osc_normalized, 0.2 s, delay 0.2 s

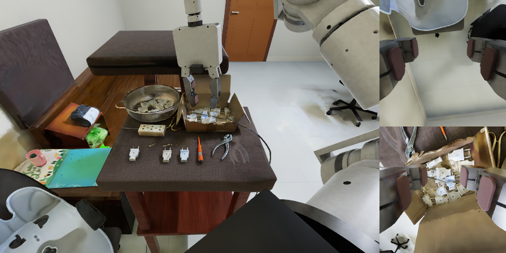R 523 -434 112, -15 -7 -99, 86 48 -16, 73. L 443 441 -25, -6 -1 -100, -65 -76 5, 102. Base. Head -35 40. Camera 48 -35 514, 63 -44 -65, -57 -82 0

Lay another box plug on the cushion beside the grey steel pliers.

[-0.014, 0.016, -0.064, 0.011, 0.003, 0.016, -0.43, 0.000, 0.000, 0.000, 0.000, 0.000, 0.000, -1.00, 0.000, 0.000, 0.000, 0.000, 0.000]
